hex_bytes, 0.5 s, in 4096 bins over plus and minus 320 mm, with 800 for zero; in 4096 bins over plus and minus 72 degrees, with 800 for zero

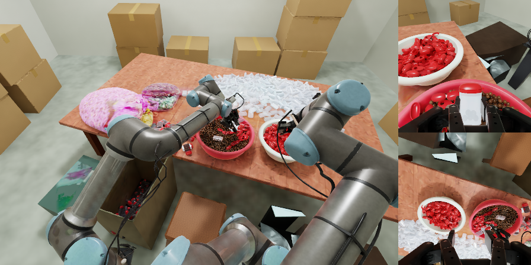R 326 514 489, 5 86 50, -100 4 3, 54. L 208 780 771, 56 71 -43, -61 0 -79, 35. Camera 952, 0 73 69, 100 0 0

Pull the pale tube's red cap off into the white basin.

67E81EA5F6AF7A865F607804801802800800800D0A
